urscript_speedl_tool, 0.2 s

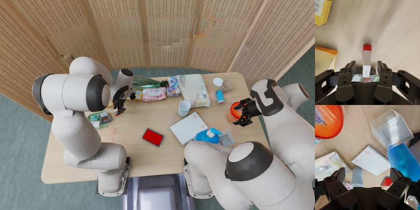R 404 872 389, -46 89 8, -27 -5 -96, 85. L -282 1038 510, -34 91 -22, 54 0 -84, 42. Camera 1102, -1 89 46, 100 1 0

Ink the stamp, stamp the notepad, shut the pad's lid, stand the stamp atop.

speedl(in_tool([0.000, 0.000, 0.000, 0.00, 0.00, 0.00]), a=5) # right
rq_move(0) # right
speedl(in_tool([0.001, 0.000, 0.036, 0.00, 0.00, 0.00]), a=5) # left
rq_move(128) # left
